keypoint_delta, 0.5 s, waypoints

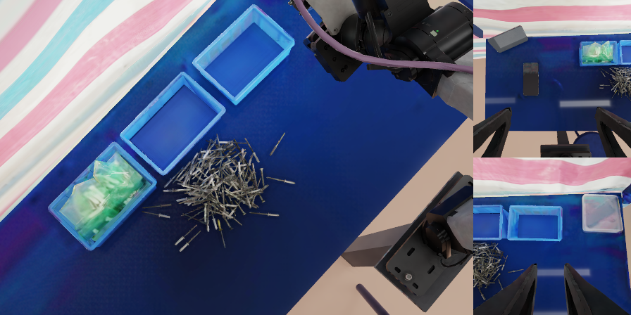R 114 763 319, -40 84 37, 68 0 73, 28. L -223 641 -127, -36 88 33, 69 1 72, 90. Camera 959, 0 98 19, 100 0 0

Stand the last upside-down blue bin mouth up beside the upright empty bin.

done
